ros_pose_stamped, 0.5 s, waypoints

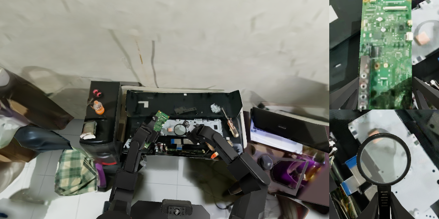R 516 -73 67, 27 44 -86, 86 -51 1, 16. L 521 140 76, 50 -19 -85, -46 -89 -7, 71. Camera 54 39 1254, 46 3 -89, 7 -100 1
right_pose: {position: {x: 0.5164, y: -0.0729, z: 0.0668}, orientation: {x: -0.835, y: -0.481, z: -0.235, w: 0.128}}
right_gripper: {position: 0.0157}
left_pose: {position: {x: 0.5207, y: 0.1403, z: 0.0755}, orientation: {x: 0.931, y: -0.237, z: 0.275, w: 0.032}}
left_gripper: {position: 0.0709}

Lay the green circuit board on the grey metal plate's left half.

right_pose: {position: {x: 0.5415, y: -0.1717, z: 0.0651}, orientation: {x: -0.940, y: -0.206, z: -0.266, w: 0.054}}
right_gripper: {position: 0.0000}
left_pose: {position: {x: 0.5476, y: 0.0548, z: 0.0691}, orientation: {x: 0.862, y: -0.430, z: 0.252, w: 0.092}}
left_gripper: {position: 0.0298}
